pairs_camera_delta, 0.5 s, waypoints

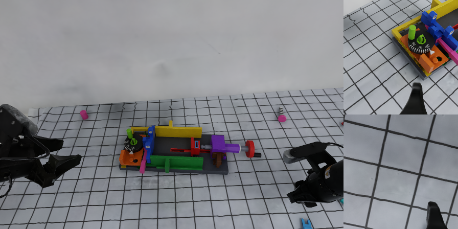R 321 193 513, 3 53 85, 96 -24 12, 34. L -224 80 447, 51 -2 86, 78 43 -45, 59. Camera 577, -4 -69 -72

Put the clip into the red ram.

R: position x=+5 y=+20 z=-49 rotation rx=-10.5 ry=+15.6 rz=+20.0 grip=+1 | L: position x=+0 y=+0 z=+0 rotation rx=+0.0 ry=-0.1 rz=+0.0 grip=+1
